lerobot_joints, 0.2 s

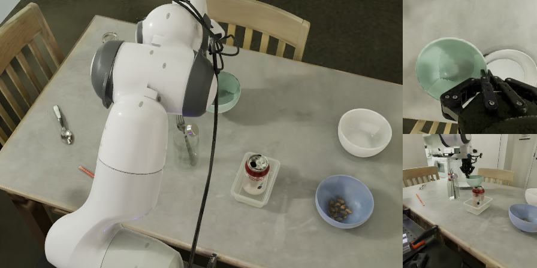R joints -2 35 11 -99 -13 134 11, 664 77 103, 0 -6 -100, -6 100 -6, 7. Camera -290 -264 1227, 56 19 -80, 32 -95 0
{"j1.pos": -2.1, "j2.pos": 35.3, "j3.pos": 10.7, "j4.pos": -99.1, "j5.pos": -13.0, "j6.pos": 133.7, "j7.pos": 10.9, "grip.pos": 8}

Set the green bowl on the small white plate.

{"j1.pos": 0.9, "j2.pos": 37.6, "j3.pos": 13.5, "j4.pos": -93.9, "j5.pos": -15.6, "j6.pos": 130.4, "j7.pos": 3.5, "grip.pos": 0}
